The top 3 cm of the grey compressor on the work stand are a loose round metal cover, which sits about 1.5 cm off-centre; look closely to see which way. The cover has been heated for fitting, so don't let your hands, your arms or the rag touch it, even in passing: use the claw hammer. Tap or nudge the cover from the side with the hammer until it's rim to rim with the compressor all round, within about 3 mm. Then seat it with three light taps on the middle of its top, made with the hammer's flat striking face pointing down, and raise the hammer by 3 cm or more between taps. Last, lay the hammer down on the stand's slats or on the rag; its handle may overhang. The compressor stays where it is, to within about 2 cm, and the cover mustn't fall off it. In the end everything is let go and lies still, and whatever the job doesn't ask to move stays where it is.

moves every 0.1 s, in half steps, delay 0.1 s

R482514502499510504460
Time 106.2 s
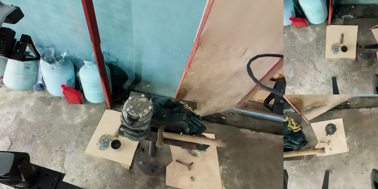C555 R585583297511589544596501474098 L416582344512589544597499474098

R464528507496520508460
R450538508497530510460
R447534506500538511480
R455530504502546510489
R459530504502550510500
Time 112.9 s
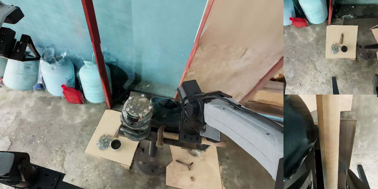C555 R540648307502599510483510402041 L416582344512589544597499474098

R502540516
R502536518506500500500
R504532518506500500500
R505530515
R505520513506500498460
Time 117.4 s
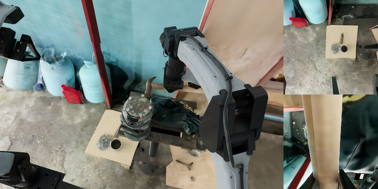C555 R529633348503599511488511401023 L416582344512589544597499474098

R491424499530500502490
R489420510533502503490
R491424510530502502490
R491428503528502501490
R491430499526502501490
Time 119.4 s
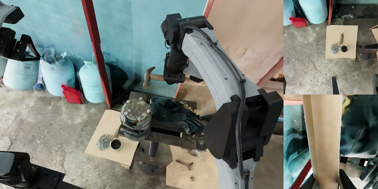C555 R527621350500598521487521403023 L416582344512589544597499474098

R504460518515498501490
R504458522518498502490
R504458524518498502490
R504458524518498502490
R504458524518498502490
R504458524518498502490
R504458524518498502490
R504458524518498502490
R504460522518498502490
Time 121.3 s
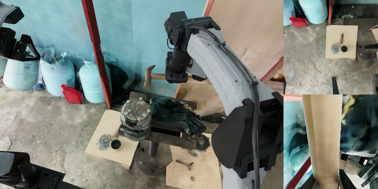C555 R527617349496596529493529405023 L416582344512589544597499474098

R470402530568470518490
R466410529568470518490
R464414530569468520490
R460408529571468519490
R457400528575468520490
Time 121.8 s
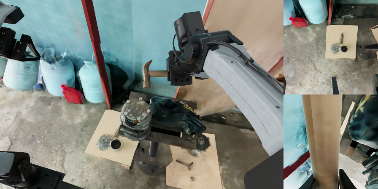C555 R524609347482584551505552415023 L416582344512589544597499474098

R456394526578468521490
R455388523580466522490
R452386521582466521490
R454382519584466521490
R452380515586466520490
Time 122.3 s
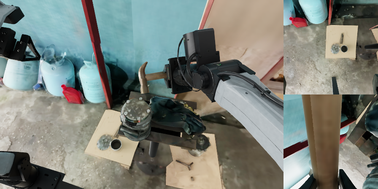C555 R520606343467568566513572432023 L416582344512589544597499474098

R453374511588464521490
R453370506588464521490
R455366504590464521490
R456366501590464521490
R456368497592464520490
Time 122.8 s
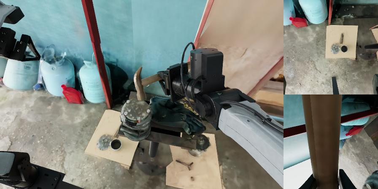C555 R515604341452549573516587453023 L416582344512589544597499474098

R457386499588466519490
R460402500583466519490
R463398498583466517490
R465398498583468517490
R470404494580470516490
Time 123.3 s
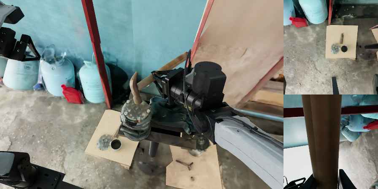C555 R510602340436523573514597481023 L416582344512589544597499474098

R473408489578470515490
R475410490576472515490
R480412490571474515490
R486392479559478521490
R493374464544482529490
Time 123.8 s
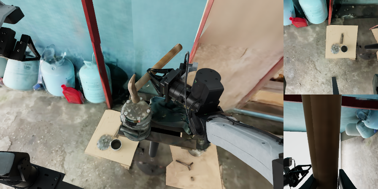C555 R506600341426505567509600503023 L416582344512589544597499474098

R496378461539488526490
R498392465537490521490
R499404468537494514490
R498412471536494512490
R501416472538496510490
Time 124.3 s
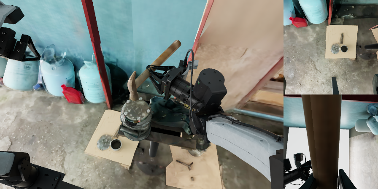C555 R506595340424497565501600505023 L416582344512589544597499474098

R501416472538496510490
R501416472538496510490
R501416474538496510490
R500446477537496508490
R499478479535494509490
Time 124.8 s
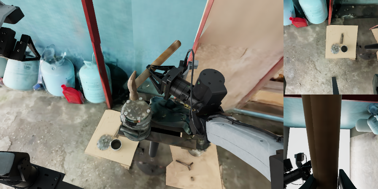C555 R506595340424496565500600506023 L416582344512589544597499474098

R500492481532494507490
R501508478530496506490
R505510473530496506490
R507500468534496507490
R507494468537496508490
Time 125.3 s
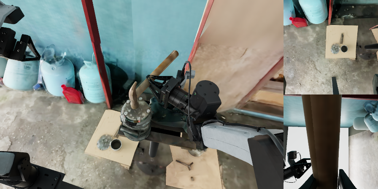C555 R506606338423497564500600504023 L416582344512589544597499474098

R507490468537498508490
R504496464536496506490
R500456481529496504490
R492414496524496502490
R488376509521496499490
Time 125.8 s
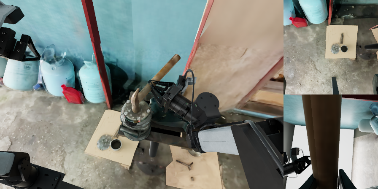C555 R507609337423490564496599511023 L416582344512589544597499474098

R485334516523496500490
R489344506530498502490
R496404489531498504490
R501480474524498502490
R502528471520498501490
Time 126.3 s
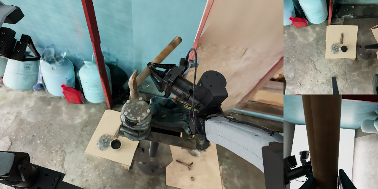C555 R506594340423490563497599512023 L416582344512589544597499474098

R504538469522498501490
R502528470527498503490
R503508467534496505490
R503490467540496505490
R503492467540498505490
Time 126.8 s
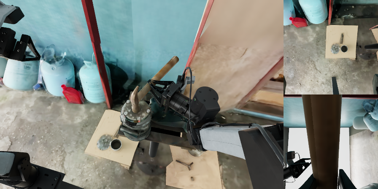C555 R507610338423497564498600502023 L416582344512589544597499474098

R500452481533498503490
R492412496526498501490
R488374509521498499490
R485332516525496499490
R490342508532498501490
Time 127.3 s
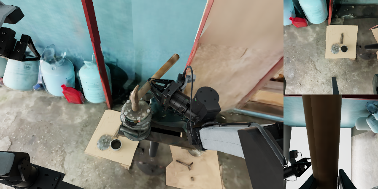C555 R506605339423494564497600506023 L416582344512589544597499474098

R495406491533498503490
R499484475524498502490
R502530470518498502490
R503538467520498501490
R504526469527498503490
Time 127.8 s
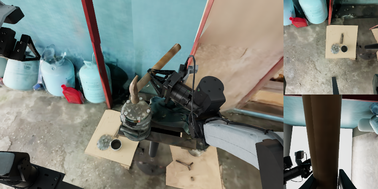C555 R506601339423494564498600506023 L416582344512589544597499474098

R503504467536496504490
R501490468540496505490
R503492467540496505490
R498452482533498503490
R492412496526498501490
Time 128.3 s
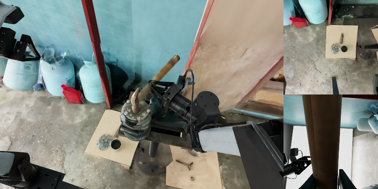C555 R507609337423490563496599510023 L416582344512589544597499474098

R488372509523498498490
R485332516525496499490
R488342509533498503490
R492382495533498503490
R493436486524498502490
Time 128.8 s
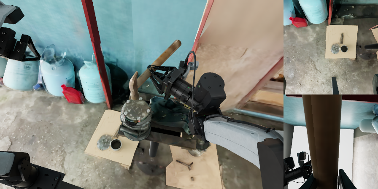C555 R506594341423490563497599511023 L416582344512589544597499474098

R493462486520498501490
R495454485522498503490
R495444485529498502490
R494442483529498504490
R494440483531498504490
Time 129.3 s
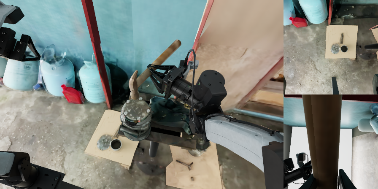C555 R506596341423494564498600507023 L416582344512589544597499474098

R494438483531498504490
R494438483531498504490
R511454479517504500490
R528468473503512497490
R542474464495516493490
R547472460493518492490
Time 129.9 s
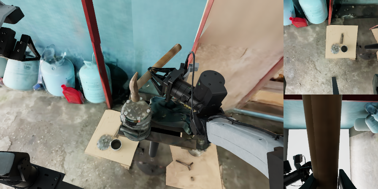C555 R507598340424498565499600502023 L416582344512589544597499474098

R549470465495518491490
R547478466492518490490
R543482467490516491490
R542484470490516489490
R541484472488516490490
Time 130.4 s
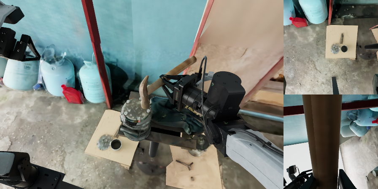C555 R517600333434518573505598480023 L416582344512589544597499474098

R541484472488516490490
R542486474487516488490
R542484476487516488490
R543484478485518488490
R542486481485518488490
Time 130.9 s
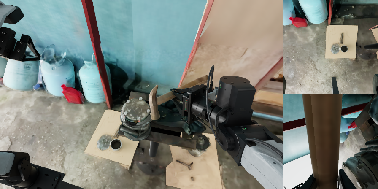C555 R526608325446543572509588454023 L416582344512589544597499474098

R540494481483520489490
R539502484481520490490
R535510485479522489490
R532516488477522489490
R527522492477522489490
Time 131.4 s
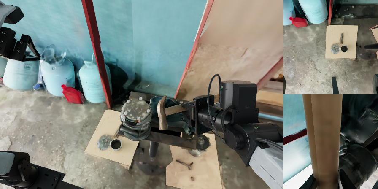C555 R534618318461566564510572432023 L416582344512589544597499474098

R523530494475522490490
R521538493473524489490
R518544491470526487490
R513542489470526487490
R512544491472528487490
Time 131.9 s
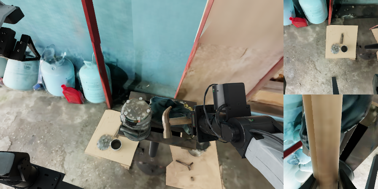C555 R540628311477584549505551414023 L416582344512589544597499474098

R509546490472530487490
R506550487469530486490
R502554487467532484490
R499554485467532484490
R499536492479526489490
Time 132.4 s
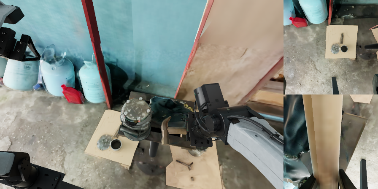C555 R541640306492596528496527404023 L416582344512589544597499474098

R499532492481522488490
R497530492483520487490
R494534494481518488490
R495530491484514491490
R501526491489510493490
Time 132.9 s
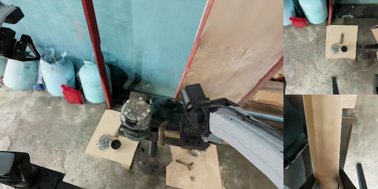C555 R539647305499599515488514402023 L416582344512589544597499474098

R505522492494506494490
R506522494495504493490
R508526493496502495490
R507530491496502495490
R509532488496502495490
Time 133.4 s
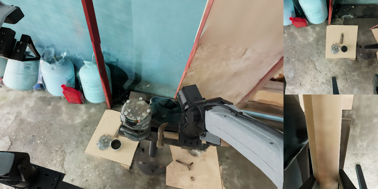C555 R539649304501599512486512402023 L416582344512589544597499474098

R507530485494502494490
R507526485494502494490
R508520487494502496490
R509518488496502495490
R508518487494502496490
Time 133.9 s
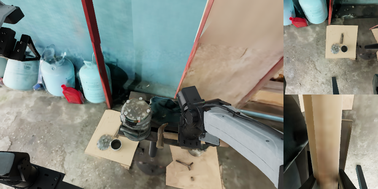C555 R539651305501599512486512402023 L416582344512589544597499474098

R507518485494502496490
R507518485494502496490
R507518485494500496490
R507518485494500496490
R507518485494500496490
R507518485494500496490
R507518485494500496490
R505516485494500496490
R505510490
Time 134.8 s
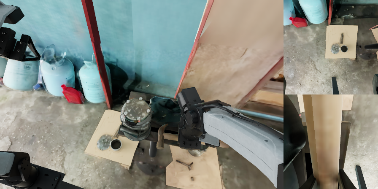C555 R539652304501599511486511402023 L416582344512589544597499474098

R503504497
hold
hold
R492506518503504503490
R481508535508506510490
R484520527505504509490
